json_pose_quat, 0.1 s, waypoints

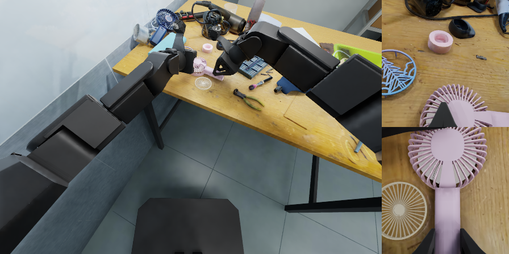R 664 -76 33, 25 44 -86, 87 -50 0, 22. L 706 14 49, 75 -50 -42, -46 -86 21, 0. Base. Camera 217 29 409, 49 -3 -87, 1 -100 4
{"right": {"position": [0.664, -0.076, 0.033], "rotation": [0.134, -0.835, -0.483, -0.229], "gripper": 0.022}, "left": {"position": [0.706, 0.014, 0.049], "rotation": [0.215, 0.830, -0.150, 0.492], "gripper": 0.000}, "base": [0.000, 0.000, 0.000]}

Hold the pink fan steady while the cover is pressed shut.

{"right": {"position": [0.664, -0.077, 0.033], "rotation": [0.135, -0.835, -0.483, -0.226], "gripper": 0.045}, "left": {"position": [0.697, 0.010, 0.026], "rotation": [0.218, 0.842, -0.144, 0.471]}}
